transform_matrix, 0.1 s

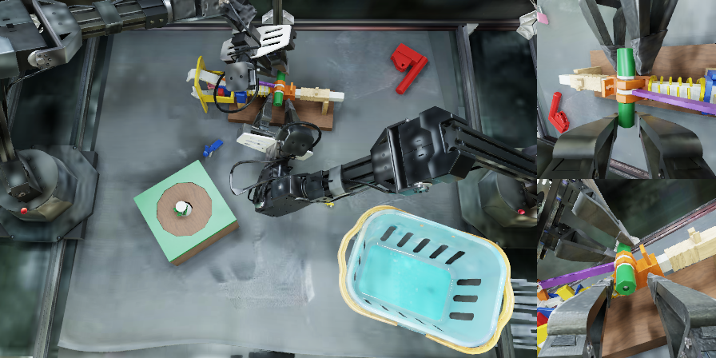R 181 -6 85, 100 -9 1, -7 -89 -45, 31. L 242 -9 97, -10 -46 -88, 10 88 -47, 16. Camera -248 -5 862, 32 2 -95, 2 -100 -2
right matrix: -0.045 -0.074 0.996 0.181 -0.447 -0.890 -0.087 -0.006 0.893 -0.449 0.007 0.085; gripper: 0.031
left matrix: -0.989 0.104 -0.104 0.242 0.141 0.875 -0.463 -0.009 0.043 -0.472 -0.880 0.097; gripper: 0.016

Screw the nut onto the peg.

right matrix: -0.056 -0.074 0.996 0.180 -0.477 -0.874 -0.092 -0.002 0.877 -0.480 0.014 0.102
left matrix: -0.989 0.103 -0.105 0.242 0.140 0.876 -0.462 -0.009 0.045 -0.471 -0.881 0.097; gripper: 0.000
